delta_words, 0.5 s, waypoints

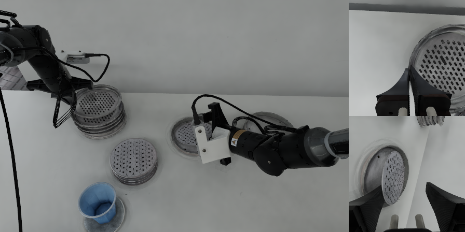R 95 429 374, -46 53 72, -28 -85 45, 75. L -299 414 466, -3 96 26, 100 0 10, 2. Camera 496, 2 71 70, 100 -3 0

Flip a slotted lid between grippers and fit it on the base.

R left 2 down 2 away 3 tipnear 3 tipright 2 open 1 L up 2 near 1 tipaway 0 close 2
